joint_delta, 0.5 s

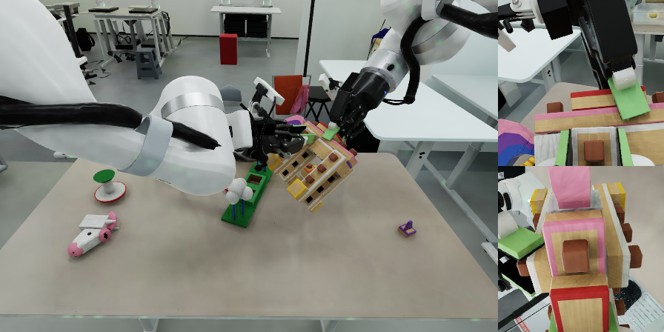R joints 16 5 -13 -105 41 75 -28, 433 -196 269, -51 58 -63, 28 -59 -76, 32. L joints -56 0 8 -124 -139 150 152, 444 -134 274, 38 -91 -16, -92 -38 -4, 31. Camera -69 1 584, 79 -2 -61, -1 -100 2

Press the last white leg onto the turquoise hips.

R500500499499498502499469 L502486501485510497496521
